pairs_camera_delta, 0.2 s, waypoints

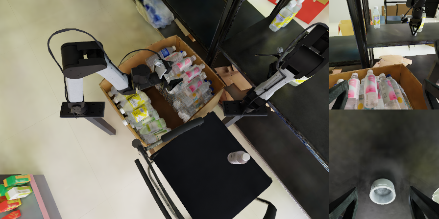R 570 -170 914, -1 35 94, 100 2 0, 67. L 51 -179 834, 89 -36 28, 43 85 -30, 97. Camera 829, 0 -33 -94

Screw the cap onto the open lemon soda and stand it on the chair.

R: position x=+0 y=+3 z=+6 rotation rx=+0.0 ry=-0.3 rz=+0.0 grip=+1 | L: position x=+0 y=+0 z=+0 rotation rx=+0.1 ry=+0.0 rz=+0.0 grip=+1
